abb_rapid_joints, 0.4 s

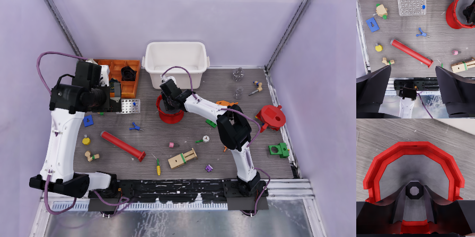R joints 42 122 97 -26 16 17, 415 36 87, 63 22 -74, 35 -94 1, 33. L joints -12 75 103 -84 -7 -10, 246 269 325, 57 0 -82, 0 -100 0, 86. Camera -171 7 968, 49 -1 -87, -1 -100 0
T_ROB_R: MoveAbsJ [42.2,122.5,97.5,-26.1,15.8,16.6], vmax, fine, tool0;
T_ROB_R: g_MoveTo 33.4;
T_ROB_L: MoveAbsJ [-12.5,75.2,103.4,-84.0,-6.6,-9.8], vmax, fine, tool0;
T_ROB_L: g_MoveTo 86.2;

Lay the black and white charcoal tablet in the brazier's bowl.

T_ROB_R: MoveAbsJ [41.8,123.3,97.5,-24.9,15.5,16.3], vmax, fine, tool0;
T_ROB_R: g_MoveTo 17.9;
